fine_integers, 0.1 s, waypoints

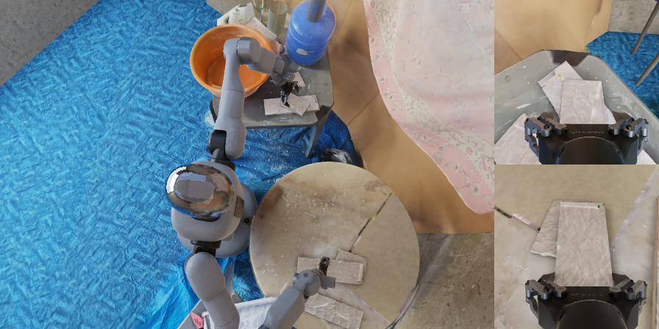R 562 -188 61, 51 13 -85, 8 -99 -11, 99. L 266 687 65, 51 -9 -86, -34 -93 -10, 102. Camera 133 -81 1532, -4 23 -97, 98 18 0
56163,-18783,6058,-29033,-802,-8153,9879,26562,68665,6519,-29721,5670,-8370,10180

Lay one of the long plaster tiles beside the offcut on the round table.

57134,-15379,9256,-29539,239,-8268,7928,27282,68413,4643,-29686,5698,-8350,10180
